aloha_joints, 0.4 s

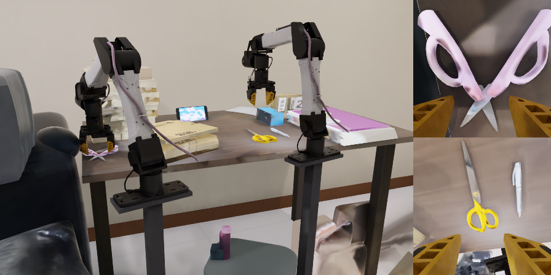R joints 0 100 88 -79 1 22, 314 -309 148, -1 0 -100, -36 -93 0, 52. L joints 8 116 81 -46 4 23, 405 354 26, 16 -4 -99, -27 -96 0, 65. Camera -859 632 433, 83 -48 -28, -50 -86 -1
[0.134, 2.028, 1.414, -0.807, 0.077, 0.399, 0.69, 0.006, 1.742, 1.541, -1.383, 0.011, 0.375, 0.55]

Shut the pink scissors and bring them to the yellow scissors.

[0.131, 2.053, 1.390, -0.762, 0.077, 0.383, 0.68, 0.006, 1.742, 1.541, -1.383, 0.011, 0.375, 0.56]
